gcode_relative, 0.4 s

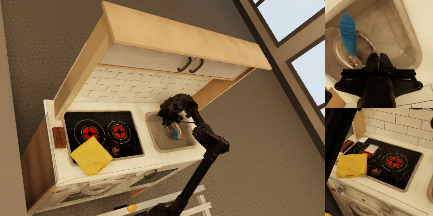R 353 -221 37, -8 -16 -98, 48 86 -17, 6. Camera 1 500 790, 37 -65 -67, -32 -76 56

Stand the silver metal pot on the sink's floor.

G91 G1 X0.6 Y-0.9 Z-47.7 A0.3 B0.5 C-0.3 S0.0
